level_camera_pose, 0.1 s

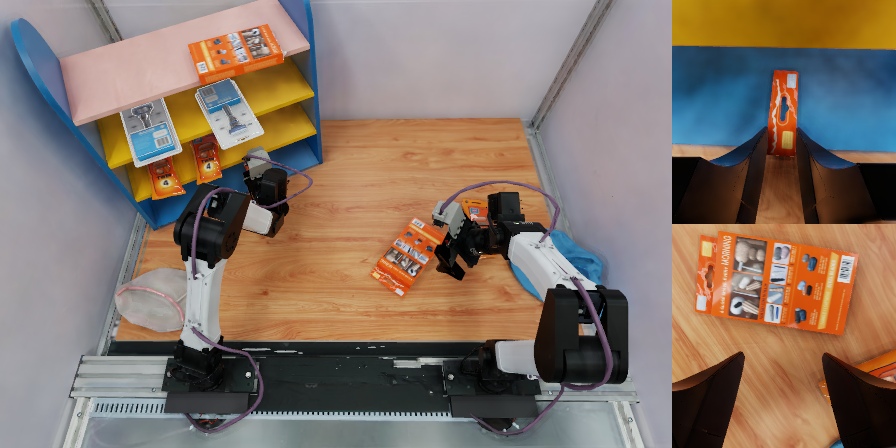R 239 881 424, -59 74 33, 50 1 87, 83. L -249 931 685, -45 27 85, 88 1 47, 28. Camera 961, -2 86 50, 100 3 0
R560720356441574533550501587083 L438733421455527585588501547028

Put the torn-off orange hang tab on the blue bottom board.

R560720356441573533550501587084 L439732422457526586590502544000
